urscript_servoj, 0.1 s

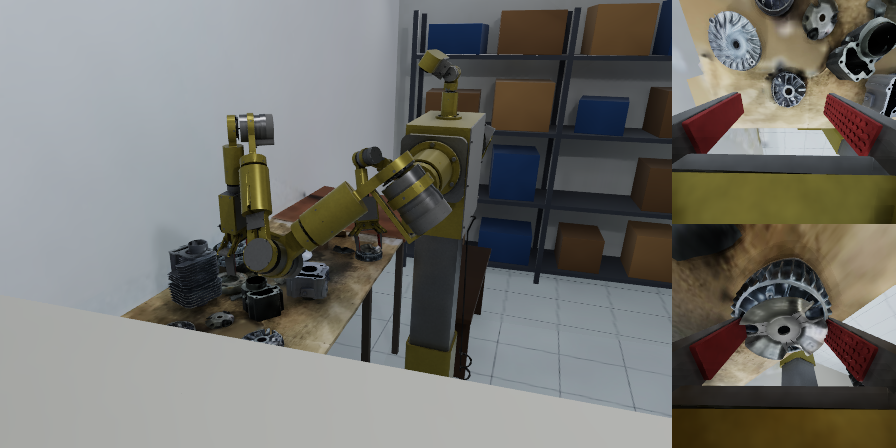R joints -71 70 -130 119 54 -111 -67, 304 -264 34, -24 30 -93, -78 -62 0, 79. L joints -139 -72 115 -115 -59 143 -57, 413 430 243, 0 -1 -100, 1 -100 1, 83. Camera -236 1391 773, 36 -87 -34, -93 -38 0
servoj([-1.2462, 1.2301, -2.2661, 2.0812, 0.9403, -1.9418, -1.1671]) # right
rq_move(13) # right
servoj([-2.4311, -1.2525, 2.0076, -2.0062, -1.0226, 2.5002, -1.0032]) # left
rq_move(0) # left

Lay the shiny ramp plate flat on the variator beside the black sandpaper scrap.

servoj([-1.2387, 1.2303, -2.2645, 2.0861, 0.9491, -1.9487, -1.1587]) # right
rq_move(1) # right
